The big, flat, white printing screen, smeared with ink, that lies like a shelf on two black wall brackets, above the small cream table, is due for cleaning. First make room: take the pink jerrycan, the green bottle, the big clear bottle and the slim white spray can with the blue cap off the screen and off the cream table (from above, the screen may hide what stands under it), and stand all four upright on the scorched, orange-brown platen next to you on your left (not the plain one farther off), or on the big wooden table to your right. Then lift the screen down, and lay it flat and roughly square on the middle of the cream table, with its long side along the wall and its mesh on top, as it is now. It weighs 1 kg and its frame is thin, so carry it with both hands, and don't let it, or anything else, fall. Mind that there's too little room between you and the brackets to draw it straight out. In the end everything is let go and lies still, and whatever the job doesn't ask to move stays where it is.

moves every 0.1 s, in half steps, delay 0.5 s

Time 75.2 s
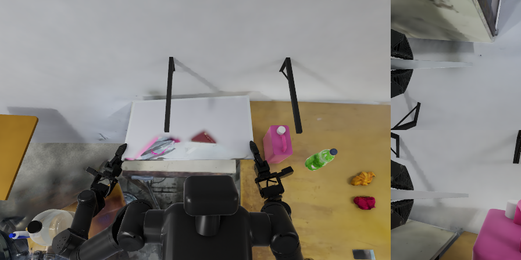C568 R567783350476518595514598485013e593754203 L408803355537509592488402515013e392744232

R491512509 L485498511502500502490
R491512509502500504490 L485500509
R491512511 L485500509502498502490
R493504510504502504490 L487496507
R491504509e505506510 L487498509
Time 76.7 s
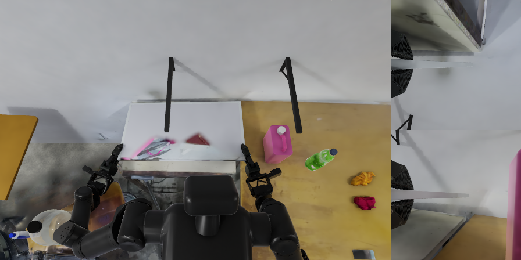C568 R560803353474518595507598483013e591760211 L399812358537514592494402517013e392747241

R491512511 L487504509
R491512511504500504490 L487504509502498500490
R493512512e503508518 L487502509
R491512513e505508518 L485504509502498502490
R491504511 L487500509
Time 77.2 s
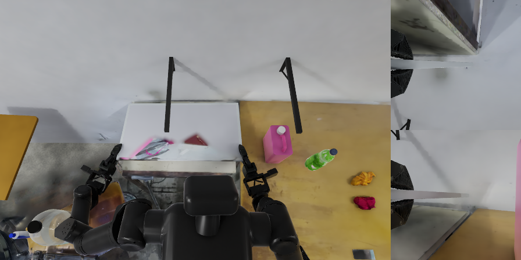C568 R557809354474519595505598482013e591762214 L397815359537515592497402518013e392748244

R493504512504500502490 L487500509
R491508511504502504490 L487504509
R489512513 L485506509504500500490
R491512513e501508520 L485504511504500502490
R493512514502500504490e504508522 L487504511
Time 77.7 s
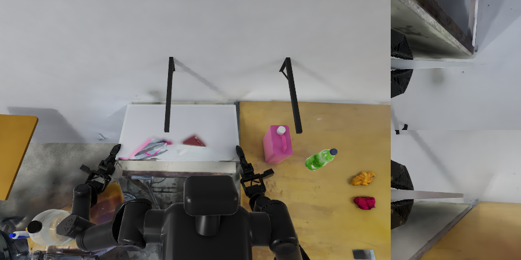C568 R555816355473519595503598481013e590765218 L394819360536517592498402519013e393750248

R491510513 L487506509
R491512513 L487504509502498500490
R493508512 L489500509
R497500508502502502516 L494498506
R500498504502502502516 L496498502
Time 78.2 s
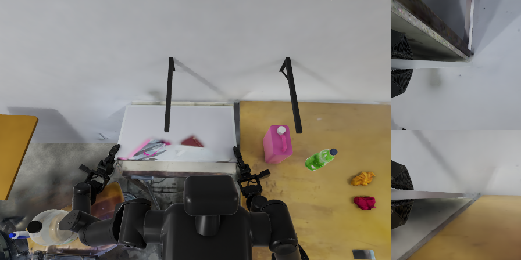C568 R553822356474518595501598481013e588767221 L392822361536517592500402518013e394751253

R500498502502500502513e508498505 L496498500
R500498502500500500506e510498505 L496498500
L496498500
R500496502 L496498500
hold
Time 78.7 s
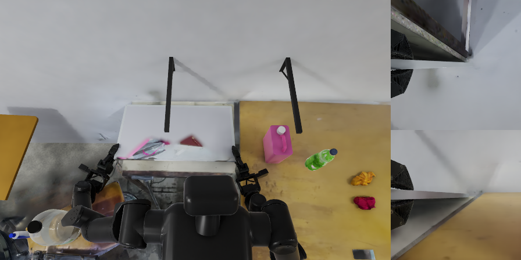C568 R551825357473517595500598482018e587768224 L390824362536517592501402518013e395752257

hold
R512498495
R523498492
R531498488
R529498486
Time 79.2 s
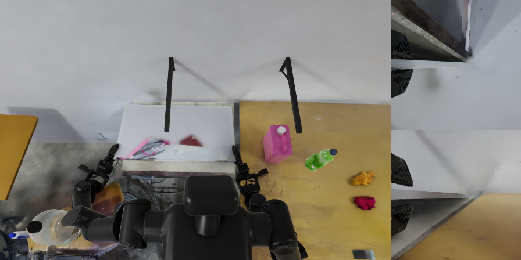C568 R551825358473517595500598482028e588768225 L390824362536517592501402518013e395752257

R529500486
R525500488
R519490489500500500508 L500510500502500504490
R513480487500500500508 L500520498499502510490
R513476487500500500507 L502530496497502512490
R513478487 L503532492497504512490
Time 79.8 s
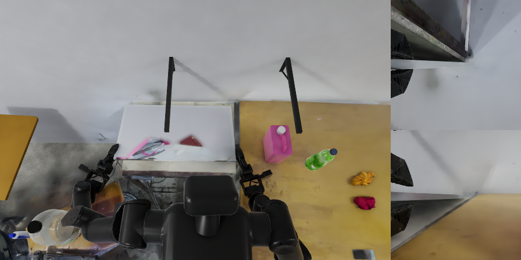C568 R556824356473517595499598483028e591766223 L390824362536517592500402518013e395752257

R513478487498500500509 L505534490495504510507
R513478485498500500508 L507536490493504512500
R513478485500500498506 L509538487493504514500
R513480487 L509538487493504512500
R509490493 L509534485491504507500
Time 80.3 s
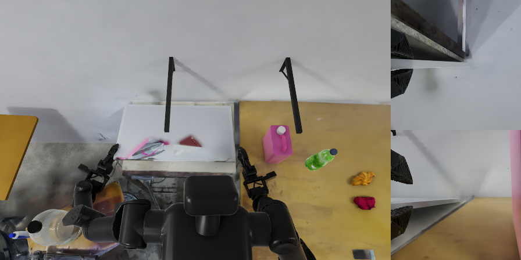C568 R560820353473516595499599483035e595763220 L389826363535517592506401516014e396753258

R509490493500500500509 L511534485491506507508
R509486491500500500509 L511538483491506509500
R509484491498500500507 L511538483491506507500
R507488490 L511534485491504507500
R509488493 L511534485491504507500
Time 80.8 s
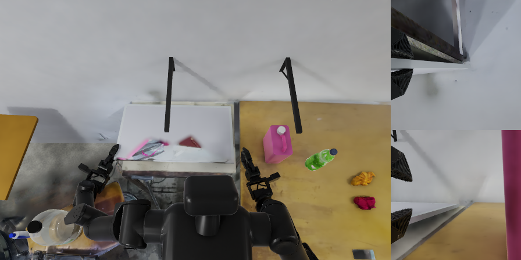C568 R563814350473516595499599483043e597760215 L388829363534519592514402515017e397754259

R509490493 L511534483491504507490
R506492494 L509534483492504505490
R504494494500500500508 L511534481492506505507
R506492494500500500508 L511536481491506507500
R506492494500500498507 L511536483491504507500
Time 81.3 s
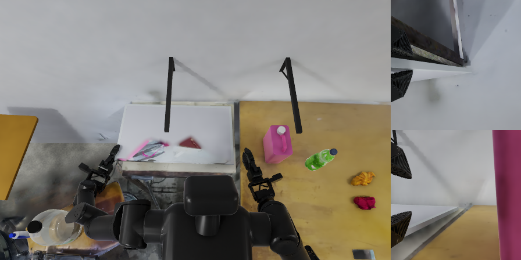C568 R564810349473516595499598483051e599758213 L388831363534522592520403516021e397754260

R504492494 L509528487492504503500
R504494496 L509526487492504503500
R504494496 L507524488494502506500
R504494496 L509524489494502506490
R504496494 L507526486494504504490
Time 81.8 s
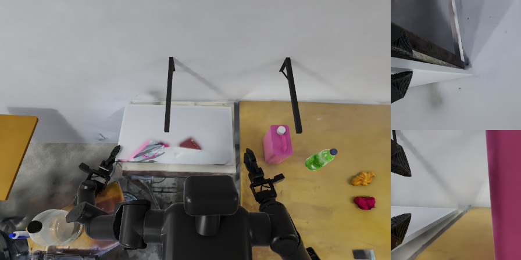C568 R566808348473516595499598483058e600756211 L388834363534524591524404516024e398755260

R506496494 L507526486494504504504
R506494496 L507528486492504505500
R504494496 L509528485492504505490
R504494496 L509528485492504505490
R504494496 L509530485492504505490
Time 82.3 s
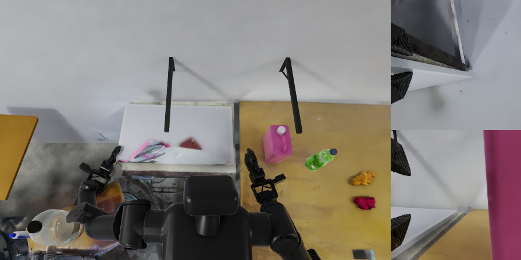C568 R566806347473516595500599483060e601754210 L389835363534525591527405516025e398755260

R504498496 L509530483492504505490
L509528483492504503490
L509528483492502503490
L509528483492502501490
L509528481492502501490
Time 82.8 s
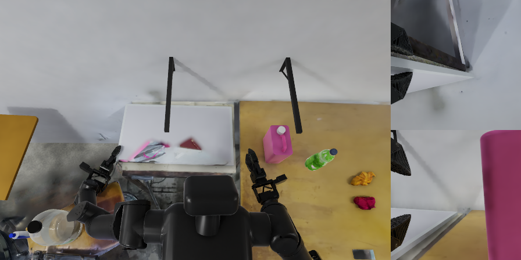C568 R567804346473516595500599483060e602753209 L388836363534526590529406516026e398755261

L505522484494502502490
L502508494498502502491
L500504498498500500491
L500504498498500500491
L500504498500500500528
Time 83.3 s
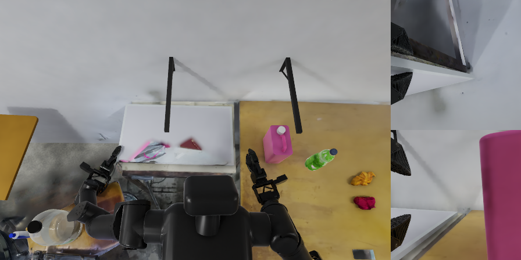C568 R567804346473517595500598483060e602753209 L389837363534526590530406516027e398755261

L500504498500500500528
L500500500500500500522
L500490506502500500509
L498490506
L498496502
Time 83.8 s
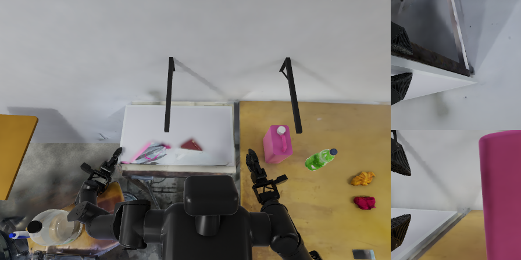C568 R567804345473517595500598483060e602752209 L389839361535529589531407518031e399755261

L498496502
hold
L484492503500496500519
L470484504500492500519
L462480499500490500532
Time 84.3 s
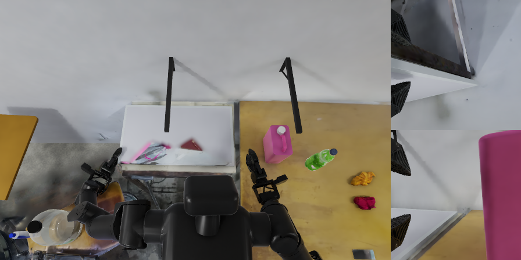C568 R567804345473517595500598483060e602752209 L390840361535530589531407519055e398755261

L462478497500490500524
L472452498500490500518
L482426499500492500509
L493416491500494502500
L495418490498492502500
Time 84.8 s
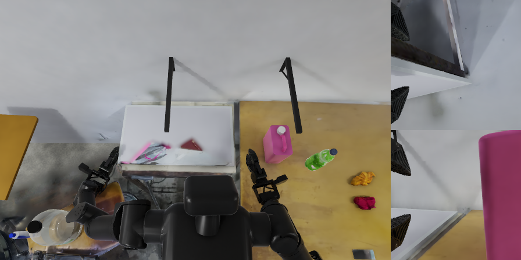C568 R567804345473517595500598483060e602752209 L386837361532529590530407520072e397754259

L503454488
L503490490
L500506494
hold
hold
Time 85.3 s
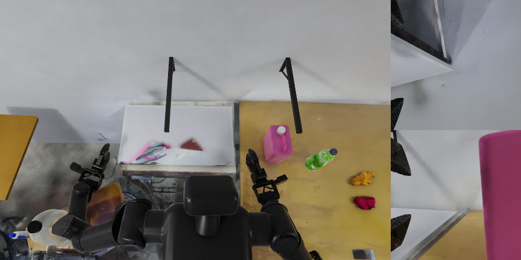C568 R567804345473517595500598483060e602752209 L379820363523529593528406522094e390746246

hold
hold
hold
hold
hold
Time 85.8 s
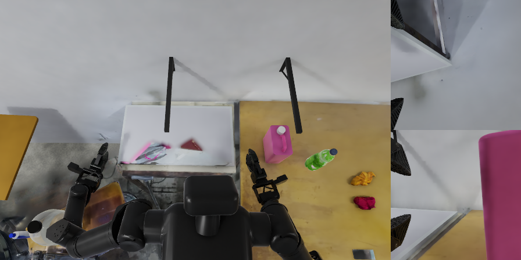C568 R567804345473517595500598483060e602752209 L379817362522529593528407523094e388742241

hold
hold
hold
hold
hold
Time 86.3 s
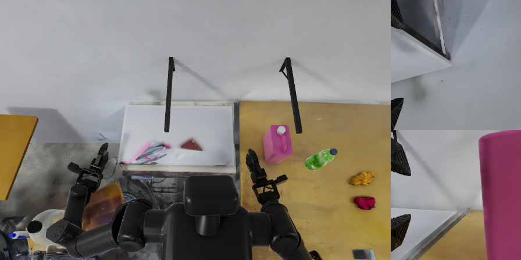C568 R567804345473517595500598483060e602752209 L379817361522529593528407523094e388742241

hold
hold
hold
hold
hold
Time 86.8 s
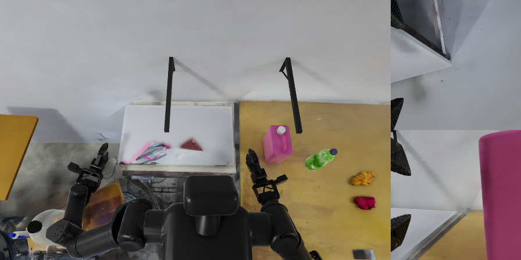C568 R567804345473517595500598483060e602752209 L379817361522529593528407523094e388742241

done
